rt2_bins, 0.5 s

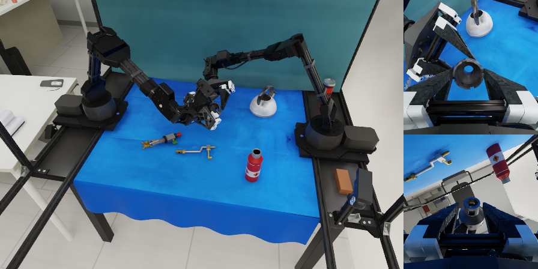R -16 -46 141, -85 -24 -47, 3 -91 41, 41. L -49 -39 167, 76 -49 -42, -62 -74 -27, 49. Camera -819 -128 792, 70 13 -70, 17 -99 -1

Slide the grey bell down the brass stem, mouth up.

0 148 134 139 128 128 129 61 128 128 128 128 128 128 219
